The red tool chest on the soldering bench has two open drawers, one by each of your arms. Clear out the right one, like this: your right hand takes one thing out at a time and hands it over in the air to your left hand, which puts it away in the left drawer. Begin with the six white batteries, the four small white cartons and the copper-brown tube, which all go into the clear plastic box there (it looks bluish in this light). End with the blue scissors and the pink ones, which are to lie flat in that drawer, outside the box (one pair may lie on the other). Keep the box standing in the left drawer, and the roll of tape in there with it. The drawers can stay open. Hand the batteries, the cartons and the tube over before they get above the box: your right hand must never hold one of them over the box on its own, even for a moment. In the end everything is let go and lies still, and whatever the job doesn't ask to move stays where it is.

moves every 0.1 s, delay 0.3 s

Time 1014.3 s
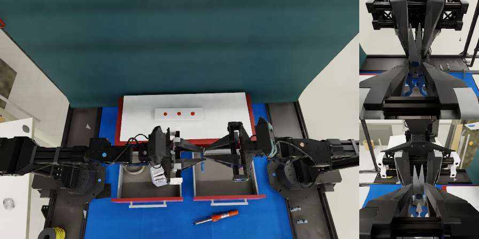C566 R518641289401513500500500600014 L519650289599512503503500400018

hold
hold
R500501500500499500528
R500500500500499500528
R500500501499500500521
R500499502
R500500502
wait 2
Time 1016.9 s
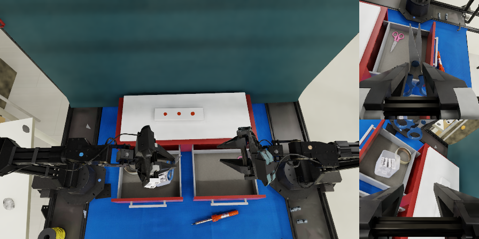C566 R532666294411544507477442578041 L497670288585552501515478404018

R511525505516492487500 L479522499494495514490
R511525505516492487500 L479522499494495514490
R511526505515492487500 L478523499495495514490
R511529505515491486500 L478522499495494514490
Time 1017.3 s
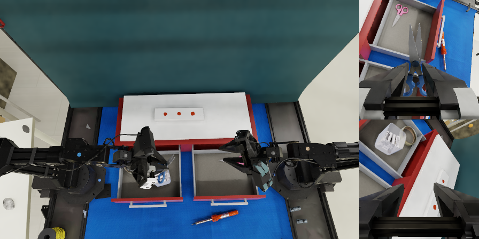C566 R536675296417554510461430560041 L490678288575566501524473407018

R511529505515490485500 L479523499495494515490
R511529505514489485500 L479523499496494515490
R511529505514489485500 L479524499496494515490
R511530505513489485500 L479526499496494515490
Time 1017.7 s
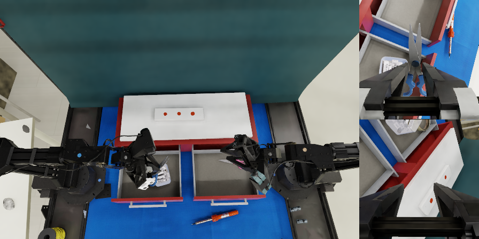C566 R539683298424564513445427539041 L483686287563578500536471411018

R511530505512489485500 L479526500497494515490
R512529505512488485500 L478526499497493516490
R512529505511488485500 L479526499497493516490
R512529504511487485500 L479526499498493516490
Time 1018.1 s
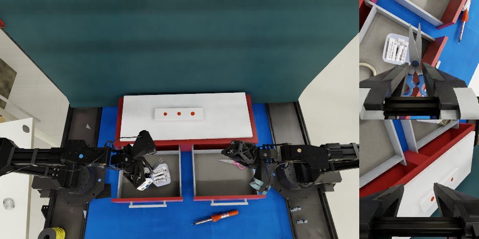C566 R543693299433573515429432516041 L475694287549587500547473416018

R512530505510487484500 L478526500498493516490
R512530505510486484500 L478527499498493516490
R512530505509486484500 L478527500499493516490
R512530504508486484500 L478528500499493516490
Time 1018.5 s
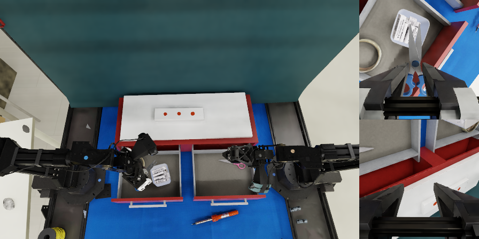C566 R546702301443581516418444494041 L468702286533594499559478422018

R513530505508486484500 L478529500500492516490
R514531505507485484500 L477531499500492516490
R513531505507485484500 L477532499500492516490
R514531505506485484500 L481535500501494513490
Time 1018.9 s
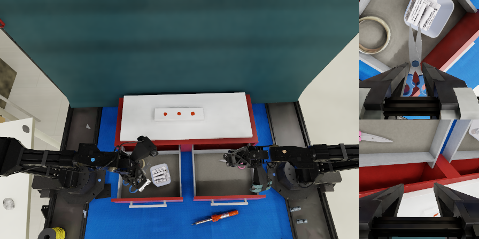C566 R550711303455588518413461472041 L461711286516599499569488429018

R514532504505484484500 L485538500501496511490
R514532505504484484500 L491538500501498506490
R513531504503486485500 L494536500500499503490
R510524503502490489500 L496528500
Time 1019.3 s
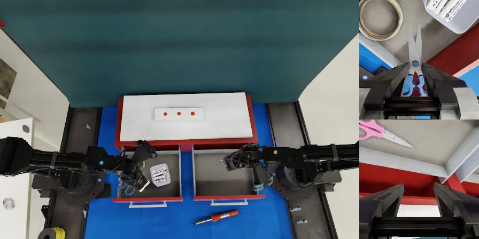C566 R553721305467593518415479451041 L455722285501600499576499435018

R508521501501494493500 L497521500
R506520501501496495500 L497517501
R505519501501497496500 L497514501
R505516501501497496500 L497512501
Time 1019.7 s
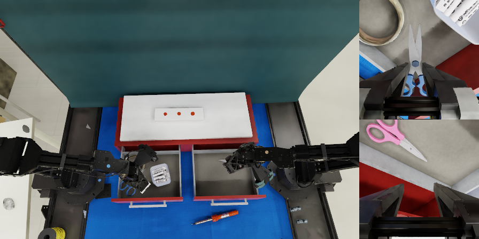C566 R556730306477596518422493438041 L454732285498600499577501436018

R506513500501497497500 L496511501
R505511500500498497500 L496509501
R505511500500498497500 L496509500
R506512501500498496500 L497509500
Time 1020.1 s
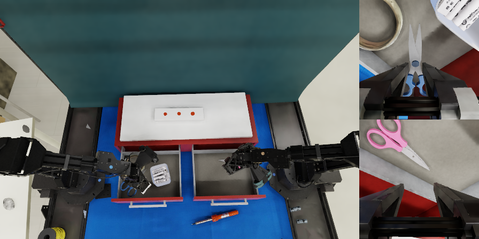C566 R557735307479596518424496435041 L454736285498600499577501436018

R505511500501498497500 L497508500
R505508500 L497506501
R504505500 L497504501
R505503499 L496502501
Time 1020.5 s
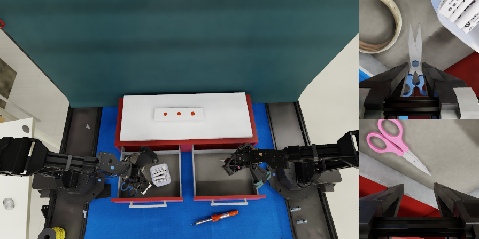C566 R557738307481597517425497433041 L454739285498600499577501436018

R504503499 L496502500
R505502499 L496502500
R505502499 L497501501
R503501499 L498501501
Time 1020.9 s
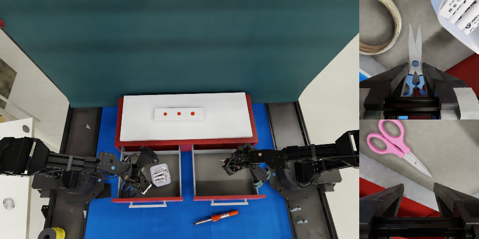C566 R557739307481596518426498433041 L454740285498600499577501436018

R502501499
hold
hold
hold
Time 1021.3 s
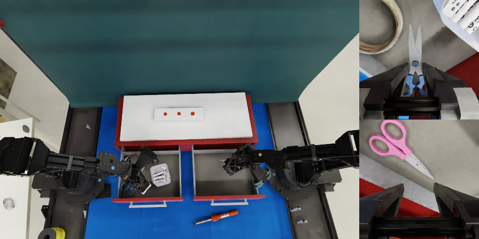C566 R558740307482597518426498433041 L453740285497600499577501436018

R500504499
R500506499500499500500
R499507500
R499507500500498500500 L501502500499500498490
R499508500 L501505500498500496490
R499507500 L502505500497500496490
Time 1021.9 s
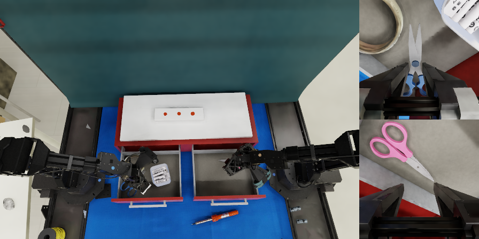C566 R558741307482597518426499433041 L453740285497600499577502436018

R500508500 L502505501497500496490
R499508500 L502505502497500495490
R499508500499499500500 L502505501498500495490
R500508500 L502504501498499496490
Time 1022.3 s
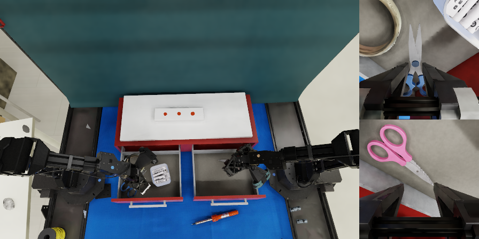C566 R558743307482597518427499432041 L453742285500600497576498435018

R499508501 L502504501
R500508501 L502504501
R500508502 L501506501
R499508502 L500507501
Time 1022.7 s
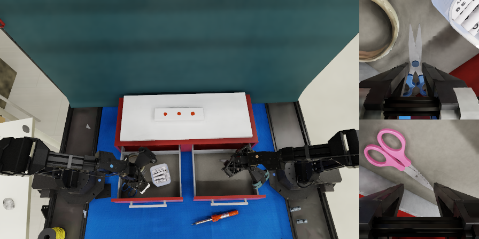C566 R558746306482597517428499431041 L453744285504600495576494435018

R499507503 L501506501
R499507503 L501506501
R500508504500502500500 L501507501
R500508504 L501507501
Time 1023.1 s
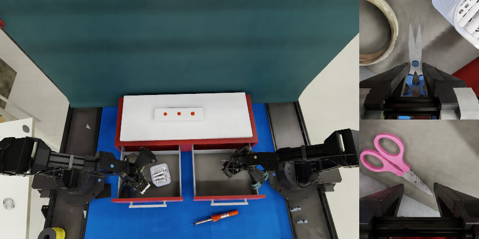C566 R558749306482597517429499430041 L453746285504600494576493435018

R500505504 L500507501
R501503503 L500508501
R501502503 L500506501
R501502503 L500504501
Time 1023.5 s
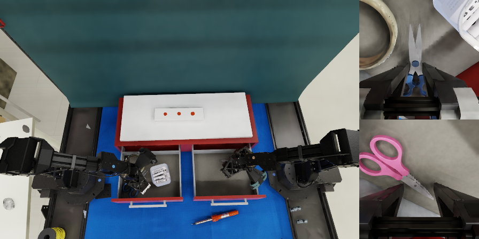C566 R557751307482597517428499430041 L453748285504600494576493435018

R500500500500500500500 L500500500
L500500500
hold
hold
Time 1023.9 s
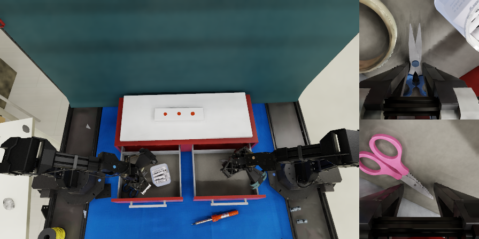C566 R557751307482597517428499430041 L453750285505600494576493435018

R500500501500500500460 L500500500500500500514
R500500501500500500460 L500500500500500500511
R500500501500500500474 L500500500500500500508
R500500500500500500489
R501501500500500500489
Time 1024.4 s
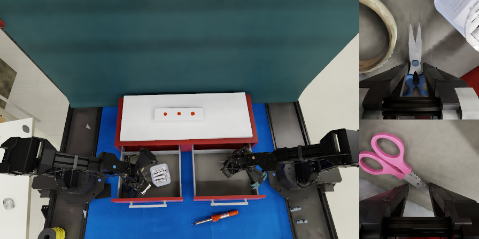C566 R557751307482597517428499430020 L453750285505600494576493435024

R500500500500500500489
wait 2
L500493500
L500487500
L502475500
L504465500
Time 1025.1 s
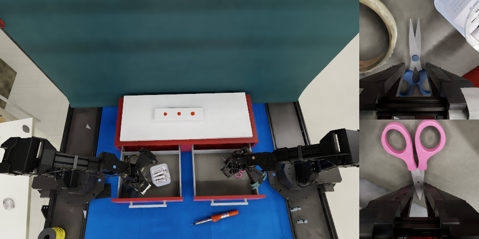C566 R557751307482597517428499430012 L453750285504600494576493435028

R501491500 L505460501
R500481500 L506458501
R495467499499506505490 L506458500
R488457498498511510490 L507458501500500497500
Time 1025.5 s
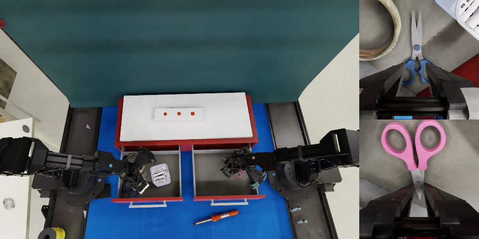C566 R557751307482597517428499430012 L452743285503600494576494435028

R484456496497515514490 L512458501500502493500
R482459495497516516490 L517459501500504490500
R482463495496516516490 L521460502501505487500
R481464495495516517490 L523461502501506487500
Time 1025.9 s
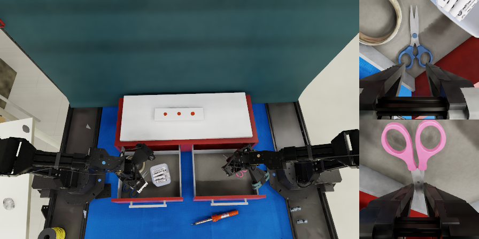C566 R557742306480596517423495437012 L453730284504600494575493434028

R481464495494516517490 L524463502502506486500
R481464494493516517490 L523465502502507485500
R481464494493515517490 L523466502502507485500
R481464495492515517490 L524467502502507485500
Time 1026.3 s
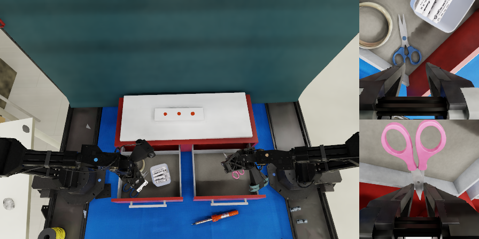C566 R553732305468593517413478455012 L458718285515599494570485430028

R481464494492515517490 L525468501502506485500
R481464494491515517490 L525467501503506484500
R481464494490514518490 L524468501503506484500
R481464494490513518490 L524467501503506484500
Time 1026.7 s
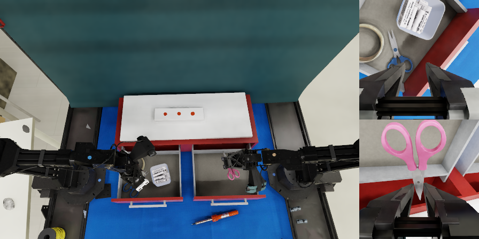C566 R549722303456588517411461476012 L464709285529596495561478424028

R480462494489513518490 L524468501504506485500
R481462494488513517490 L524467501504506485500
R482462494487513517490 L524467501504506484500
R482462493487513517490 L523467500504507484500
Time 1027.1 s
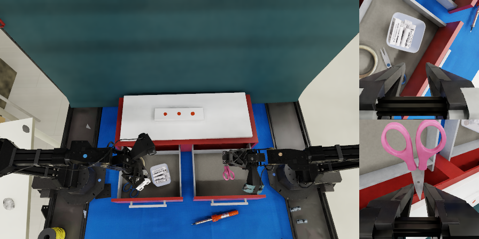C566 R545714302445582516417445498012 L471702286543590496551472419028

R482462493486512517490 L524466500505506484500
R482462493486511517490 L523466501505505484500
R482461494485511518490 L523465501505505484500
R483461493485511518490 L523465500505506484500
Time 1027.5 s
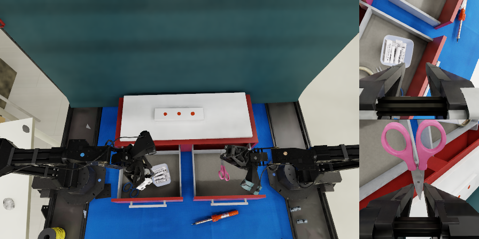C566 R541705300435575514428434521012 L478694287555583497541470414028

R483461493484511517490 L523465500506506484500
R483460493484510517490 L523465500506505484500
R483459493484509517490 L523466501506504484500
R483459494483509517490 L523467500506505485500
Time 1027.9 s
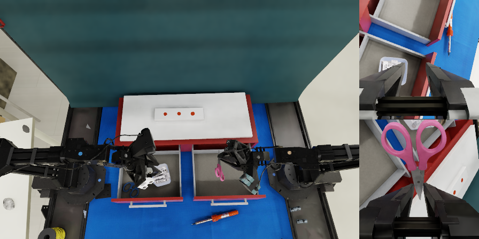C566 R537697298426566512444429543012 L484686287567574498530470410028

R484459494483508517490 L523466499506505485500
R484459493482508517490 L522467499507504485500
R485459493482507517490 L522466500507504484500
R485458492482506516490 L522466498507504484500
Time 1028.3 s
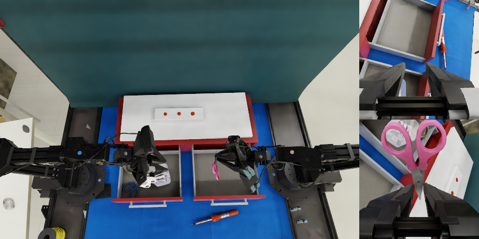C566 R533688296418557509460433563012 L491678288577564499521473406028

R485458493481506516490 L522465498507504484500
R485458493480506516490 L522465498507504485500
R485459493480505516490 L522464498507504485500
R485461493481504515490 L521464498507503485500
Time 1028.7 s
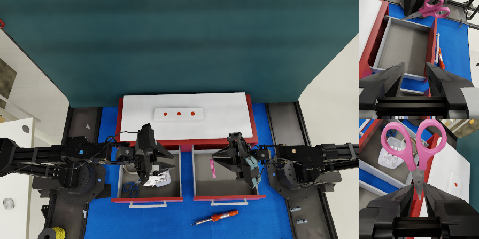C566 R529679295412546506476444579012 L497670289586552501514478403028

R485461493480504515490 L521464498507502484500
R485460493480504515490 L521464497508502484500
R486461493480503515490 L521464497508503484500
R486461492480502515490 L520464496508503484500
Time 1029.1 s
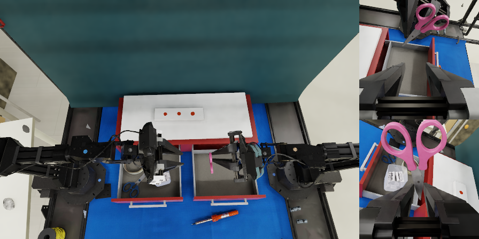C566 R525670293406535504489462592012 L504662290592539502508485401028

R486460493480501514490 L519463497508502484500
R486460493480501514490 L519463498507501485500
R491469495486500511490 L513471496505501489500
R495478497493500507490 L506479495503502493500
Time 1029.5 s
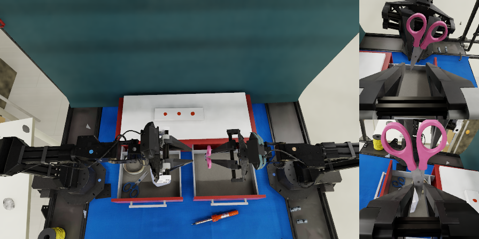C566 R521661291403523501497486599012 L511654291597525503505494400028

R497484499498500505490 L502485495501502495500
R498485499500499504490 L501486495500501496500
R498487499500499504490 L501487497500500496500
R499486499499500504490 L501487496500501497500
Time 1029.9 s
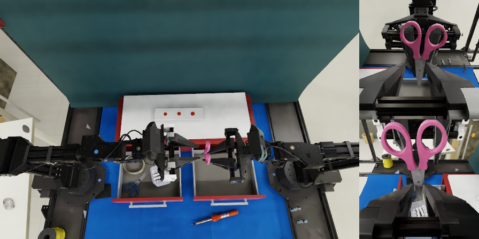C566 R518656290401517499499500600012 L515649291598517504504500400028

R499489499 L500489497500501497500
R499493500 L500494498
R500497499 L500497498
R500499499 L500498499
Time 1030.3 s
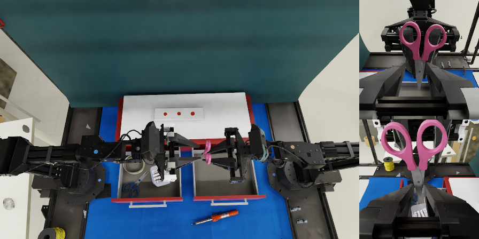C566 R518653289401514498499501600012 L515646291599515503504500400028

hold
hold
hold
L502502499
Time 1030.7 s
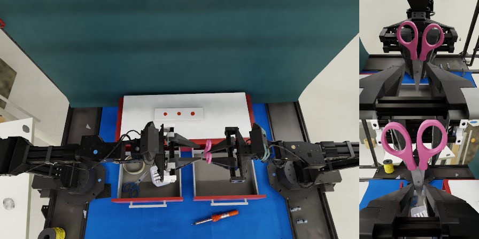C566 R518652289401513499499501600012 L515645290599513503503500400028

L504504497500501500500
L503503497
L505503498
L507503499
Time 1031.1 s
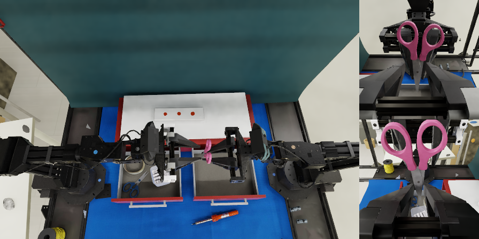C566 R518652289401513499499501600012 L516646290599513503503500400028

L506502499
L506502500
L507501500
L506501500
